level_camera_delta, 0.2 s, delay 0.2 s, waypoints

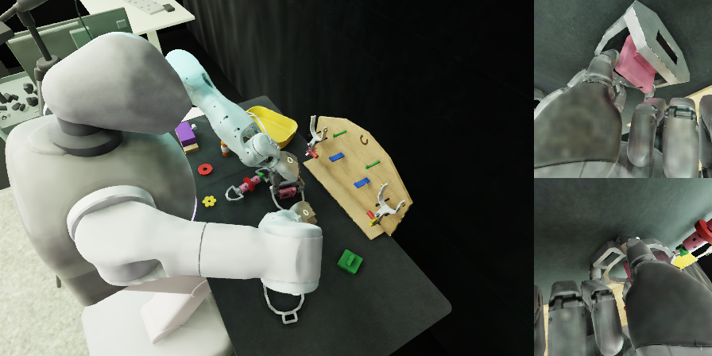R 92 915 576, -10 91 41, -97 0 -25, 40, tips -52 -72 200, -50 -123 201, -27 -79 96, -7 -82 91, 12 -87 82. L 68 877 655, -2 100 2, 96 1 27, 57, tips -56 63 197, -58 134 198, -26 79 97, -7 82 92, 11 86 82. Camera 926, 0 78 63, 100 0 0

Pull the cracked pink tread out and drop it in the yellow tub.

R500500500500500500460i500500500 L500500500500500500457
